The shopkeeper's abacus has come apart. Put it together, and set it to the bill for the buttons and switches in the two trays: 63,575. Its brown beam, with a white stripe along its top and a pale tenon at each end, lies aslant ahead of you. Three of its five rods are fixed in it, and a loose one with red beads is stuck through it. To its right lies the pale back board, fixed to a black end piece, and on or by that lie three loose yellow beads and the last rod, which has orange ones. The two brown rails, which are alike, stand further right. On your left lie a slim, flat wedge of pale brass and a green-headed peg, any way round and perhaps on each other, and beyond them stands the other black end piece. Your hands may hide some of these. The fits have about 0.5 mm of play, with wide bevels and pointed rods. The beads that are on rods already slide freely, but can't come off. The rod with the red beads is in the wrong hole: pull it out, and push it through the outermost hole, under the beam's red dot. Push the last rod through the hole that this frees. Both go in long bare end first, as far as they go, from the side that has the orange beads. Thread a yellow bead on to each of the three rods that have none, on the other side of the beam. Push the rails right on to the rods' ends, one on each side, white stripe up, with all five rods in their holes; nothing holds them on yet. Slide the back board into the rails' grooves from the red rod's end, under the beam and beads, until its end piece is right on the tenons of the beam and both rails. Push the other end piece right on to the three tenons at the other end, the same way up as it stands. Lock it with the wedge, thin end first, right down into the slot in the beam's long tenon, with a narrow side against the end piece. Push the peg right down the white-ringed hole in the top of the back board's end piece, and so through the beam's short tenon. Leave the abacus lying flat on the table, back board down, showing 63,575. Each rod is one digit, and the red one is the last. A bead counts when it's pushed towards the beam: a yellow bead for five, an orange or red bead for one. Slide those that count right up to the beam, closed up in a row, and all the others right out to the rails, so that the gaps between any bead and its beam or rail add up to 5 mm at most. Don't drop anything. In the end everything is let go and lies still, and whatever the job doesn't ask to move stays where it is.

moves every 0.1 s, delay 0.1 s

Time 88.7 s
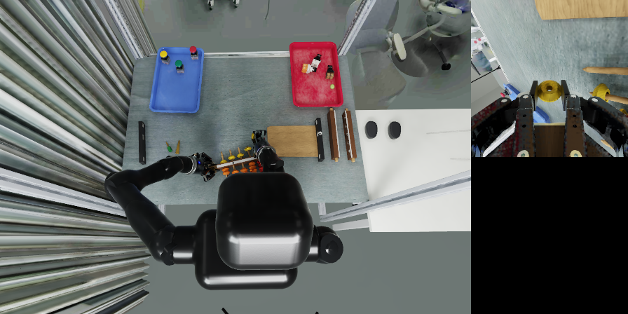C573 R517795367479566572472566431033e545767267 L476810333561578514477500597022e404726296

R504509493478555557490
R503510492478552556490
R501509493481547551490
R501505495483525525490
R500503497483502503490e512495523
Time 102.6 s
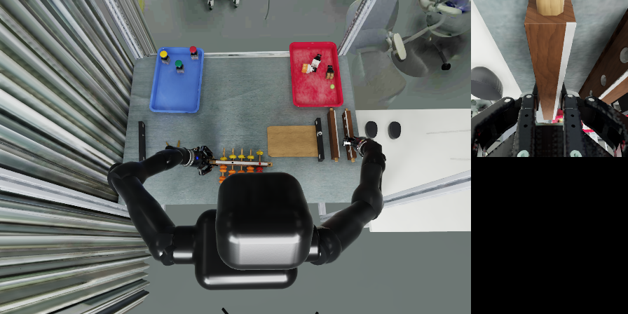C573 R631806369498583556400498500027e610736283 L474809339563577509506483598022e408722302

R500501500500500500473
R500501500500500500473
hold
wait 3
R499483500
R499466500
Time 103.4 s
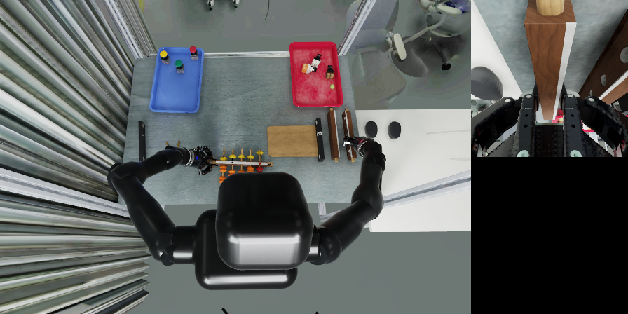C573 R631805368498583555400498500027e610736282 L474809339563577509506483598022e408722302

R498460501501498499490
R493465500501497499490
R479480500501492500490
R469492499501488500490
R465498498501488500490
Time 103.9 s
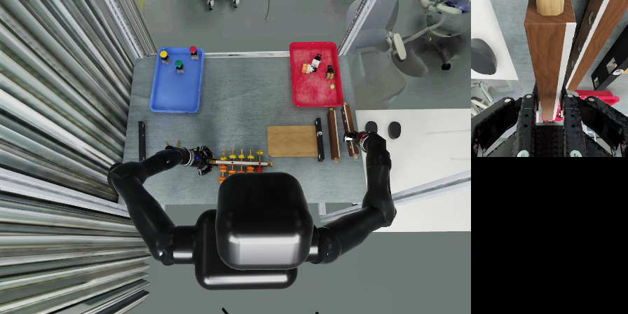C573 R624791368494583556400499491027e616732276 L474809339563577509506483598022e408722302

R466498498501488499490e496509495
R465498499500487499490e495510497
R462499500501488501490
R477498500501493500490
R477499499501492500490
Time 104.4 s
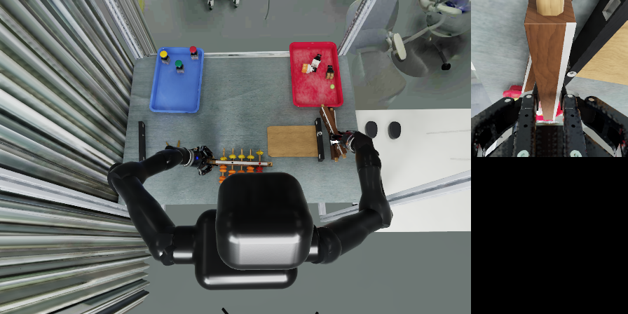C573 R607791367483583554404500471027e615736274 L474809339563577509506483598022e408722302

R469498500501489499490
R462499500501487500490
R476498500501492500490
R478497500501492500490
R469498500501489500490
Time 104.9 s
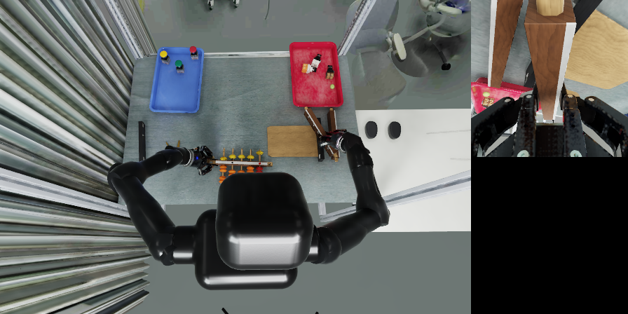C573 R592791366475582551411501453027e613737276 L474809339563577509506483598022e408722302

R462497501501487500490
R477497501501492500490
R477497501501492500490e492507505
R469497500501489499490e489509507
R461496501501488501490
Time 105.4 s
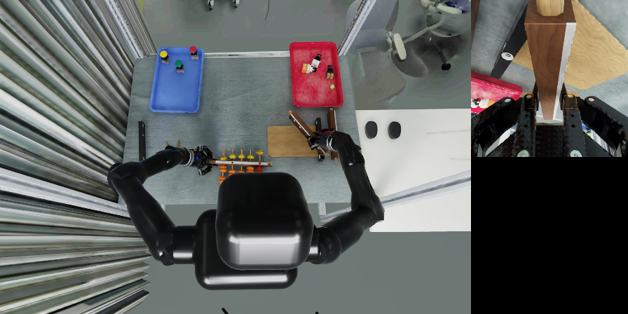C573 R577791365466583545422503437027e610740278 L474809339563577509506483598022e408722302

R476497501501492501490
R476497501501492500490
R469497500501489499490
R461496500501487500490
R477497501501492500490
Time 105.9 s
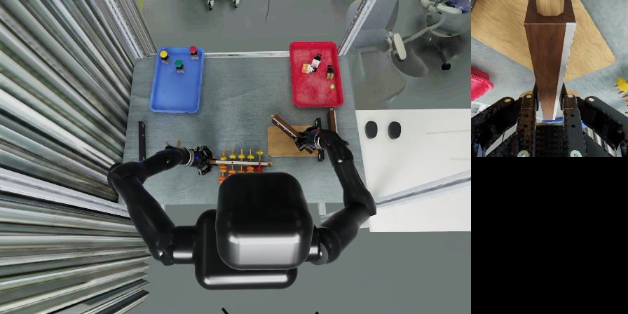C573 R563791364460583539433503425027e605742282 L474809339563577509506483598022e408722302

R477497501501492500490
R469497500501489500490
R462497500501487500490
R477497501501493500490
R477497501501493500490
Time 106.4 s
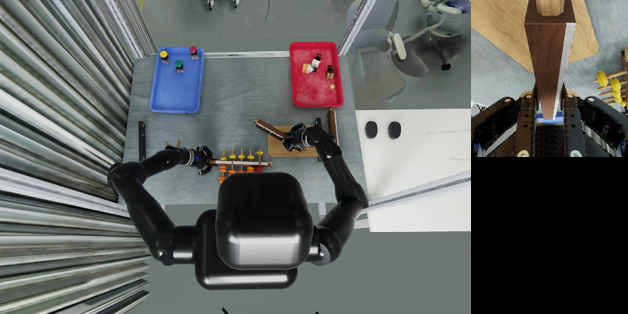C573 R548790364453582532448504415027e599743289 L474809339563577509506483598022e408722302

R469498500501489500490
R462496500501487500490
R477496501501492500490
R477497501501492500490
R470498500501489500490
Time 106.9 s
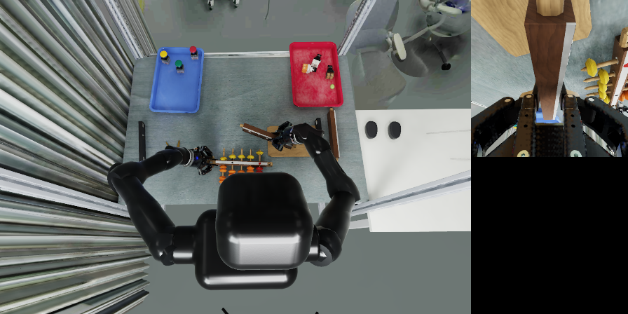C573 R535791363450583524464505407027e592743294 L474809339563577509506483598022e408722302

R461496500501487501490e483493520
R476497501501493500490e492491514
R478496501501492499490
R470497500501489500490
R461496500501488501490
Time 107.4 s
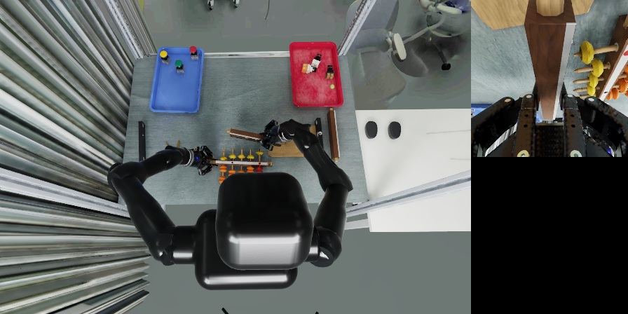C573 R521790362447583516480506402027e586741301 L474809339563577509506483598022e408722302

R476497500501492500490
R480502500501493500490
R477509499500492500490e484491513
R481505498500494501490e491489512
R495509501
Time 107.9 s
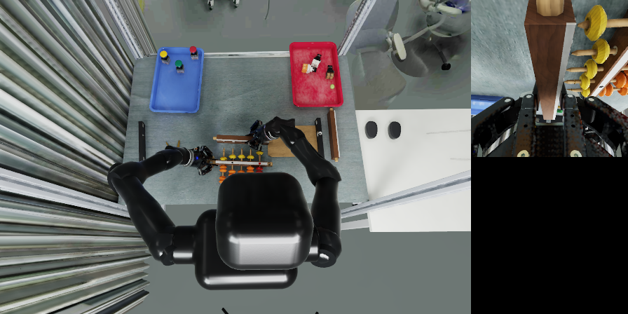C573 R507793361444583508496507400027e576739307 L474809339563577509506483598022e408722302

R501515500
R500517497
R499509498
R499507498e501495503
R498508499e502494504
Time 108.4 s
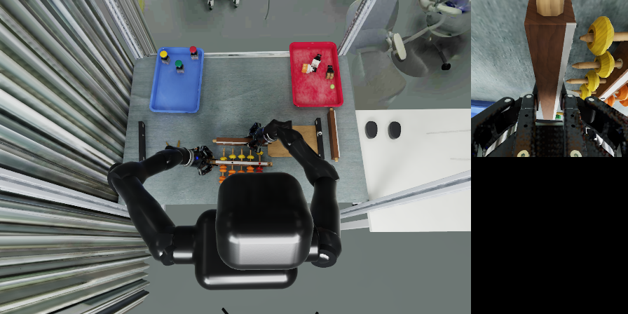C573 R507799360444582508496507400027e575739307 L474809339563577509506483598022e408722302

R502507500
R501505501
R500505500
R499506499
R499506499
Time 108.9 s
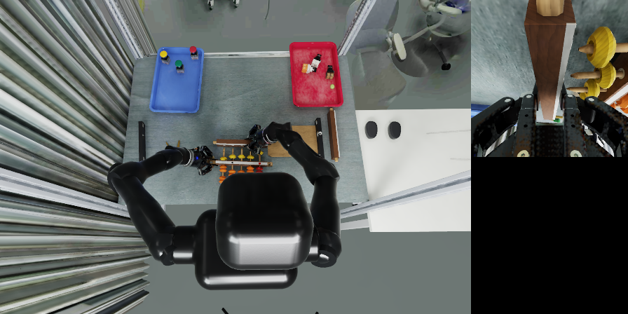C573 R508803360445583508496507400027e575738308 L474809339563577509506483598022e408722302

R499504499e501495504
Re502494504
R502499502
R500498502
R500498502
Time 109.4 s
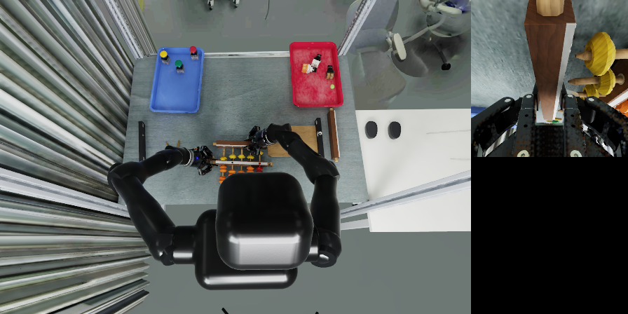C573 R507804359445583508496507400027e575737308 L474809339563577509506483598022e408722302

hold
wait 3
R501501498
R501502497
R501504496
R501504496
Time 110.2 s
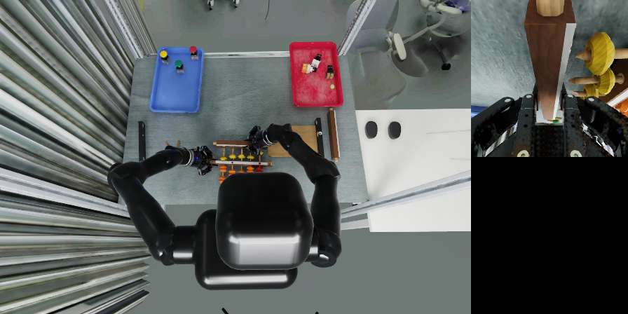C573 R508804359444583508496507400027e575737308 L474809339563577509506483598022e408722302

R500503494
R499502493
R500502492e506498499
R500501493e507497500
R500502492
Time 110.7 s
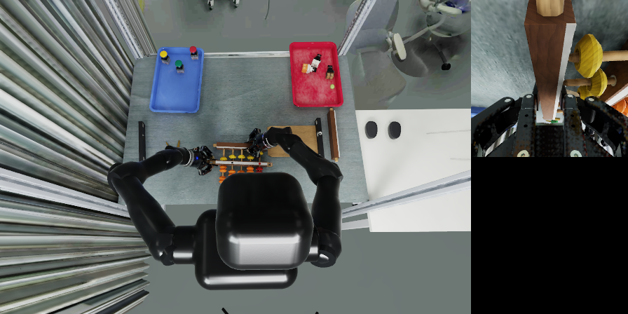C573 R508805356444582508496507400027e578738307 L474809339563577509506483598022e408722302

R500502492
R500503490
R500503490
R499504489
R500503492
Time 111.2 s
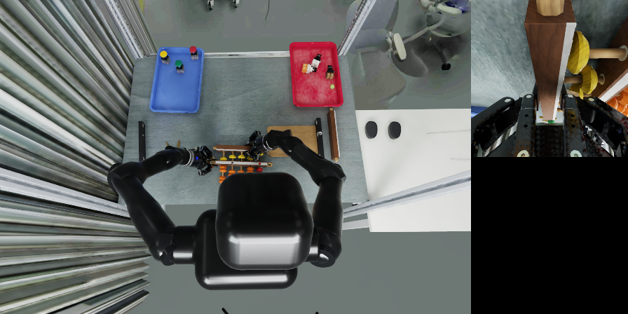C573 R508805353444583509496508400027e580738306 L474809339563577509506483598022e408722302

R500503495
R500502497
R500502498
R500502498
R500502498
R500502498
R500502498
R500502499
R500502499
R500501499500500499514
R500501499500500499512
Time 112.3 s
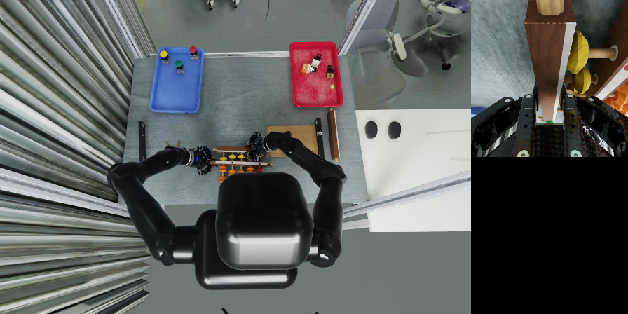C573 R508805352444583508496508400028e580739305 L474809339563577509506483598022e407722302

R500501499500500500510
hold
hold
hold
hold
R500484501
